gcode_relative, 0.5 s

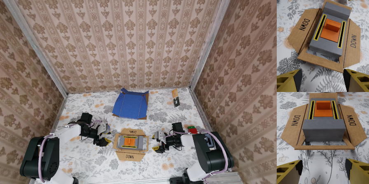R 228 -150 49, 14 87 -48, 99 -16 0, 61. L 271 139 87, -1 -78 -63, -98 -13 16, 60. Camera -89 -35 896, 67 -4 -74, -7 -100 -1

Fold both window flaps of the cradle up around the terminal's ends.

T1 G91 G1 X0.3 Y0.2 Z0.1 A0.0 B0.0 C0.0 S59.8
T2 G91 G1 X2.9 Y10.1 Z-23.6 A-4.4 B-3.7 C-6.0 S60.4
